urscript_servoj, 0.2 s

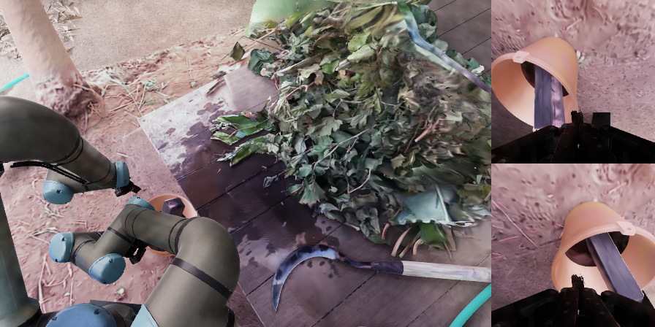R joints 155 -23 67 -115 -118 138, 285 323 -188, 31 -46 -83, 90 42 11, 0. L joints 104 -39 116 -157 -124 81, 467 404 -178, 0 -58 -82, 89 37 -26, 0. Camera 12 14 949, 47 1 -88, 8 -100 3
servoj([2.7040, -0.4042, 1.1614, -2.0037, -2.0638, 2.4044]) # right
rq_move(255) # right
servoj([1.8190, -0.6802, 2.0215, -2.7432, -2.1716, 1.4157]) # left
rq_move(255) # left

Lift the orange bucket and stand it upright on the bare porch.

servoj([2.6999, -0.4112, 1.2099, -2.0657, -2.0480, 2.4353]) # right
rq_move(150) # right
servoj([1.7803, -0.6690, 2.0290, -2.7830, -2.1391, 1.3982]) # left
rq_move(149) # left
